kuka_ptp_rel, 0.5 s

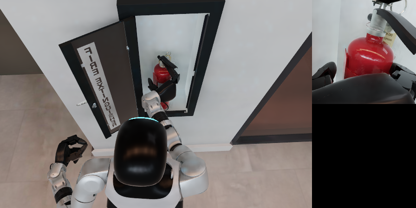R joints -62 14 5 58 8 13 -79, 461 -21 944, 93 33 -17, 36 -91 20, 88, tips -18 31 133, -20 135 128, -48 46 58. L joints 32 23 28 3 -32 -11 -36, 156 254 871, 40 -91 1, 91 40 3, 0, tips -1 79 122, 0 84 127, 45 45 60. Camera -153 -46 1743, 51 4 -86, 8 -100 0

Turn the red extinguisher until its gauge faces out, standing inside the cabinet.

R: PTP_REL {A1 14.47, A2 -12.99, A3 6.53, A4 -31.16, A5 3.16, A6 16.98, A7 24.93}
R: GRIP(93.6)
